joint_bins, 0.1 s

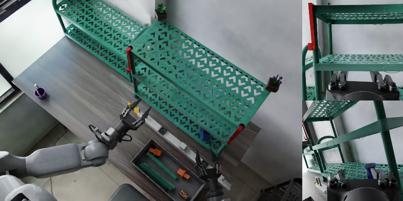R joints -49 50 -17 84 53 18 -17, 546 -25 150, 68 73 -3, 70 -67 -23, 65. L joints 71 -34 -3 -112 -39 -14 -34, 526 284 252, 100 -3 -1, -3 -100 -2, 55. Camera 155 -40 1320, 34 27 -90, 62 -79 0

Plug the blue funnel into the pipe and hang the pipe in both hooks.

129 129 127 129 125 124 133 187 126 125 131 127 127 134 127 160
